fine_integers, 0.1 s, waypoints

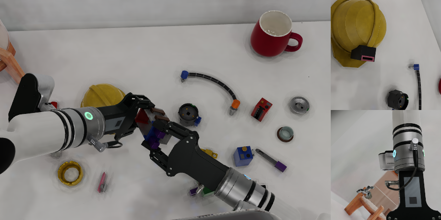R 330 10 182, 65 76 10, 51 -52 68, 36. L 388 29 154, 38 -58 -72, 50 -53 69, 36. Camera 98 21 775, 43 -5 -90, -12 -99 0
32962,1002,18248,-14212,-14932,-22691,3599,38783,2928,15386,22384,8347,2142,3603

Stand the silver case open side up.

32935,978,18228,-14183,-14907,-22695,5116,38809,3047,15373,22429,8388,2200,2412
